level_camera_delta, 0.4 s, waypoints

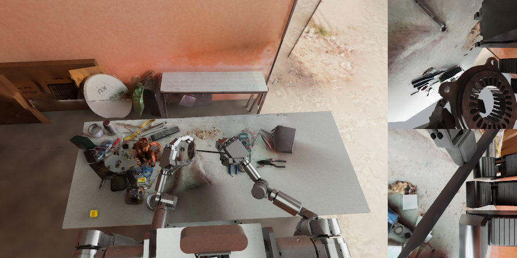R 140 1179 476, -50 86 13, 8 20 -98, 0, tips -61 -83 120, -60 -95 119, -31 -93 94, -6 -90 64. L -38 1133 448, 94 35 -1, -1 5 100, 83, tips -57 71 137, -88 181 129, -52 181 130, -11 105 32. Camera 1298, -1 88 47, 100 1 0

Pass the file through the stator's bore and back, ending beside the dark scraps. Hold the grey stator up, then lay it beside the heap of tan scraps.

R516508499500503499500t500500500i500500500m500500501r500500500 L496502504500501504497t499501500i500500500m500500500r500500500
